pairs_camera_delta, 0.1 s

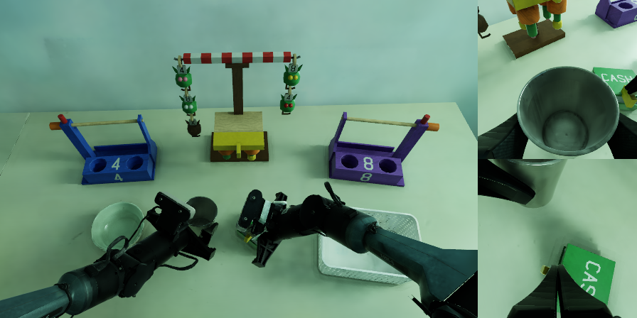R 31 164 708, -50 31 80, 36 -77 52, 0. L -88 134 693, 46 -22 86, 84 44 -33, 71. Camera 766, -2 -56 -83

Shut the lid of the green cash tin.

R: position x=-1 y=+11 z=+8 rotation rx=+0.0 ry=+0.9 rz=-0.4 | L: position x=-16 y=-15 z=-6 rotation rx=+7.3 ry=+2.0 rz=-2.2 grip=-19
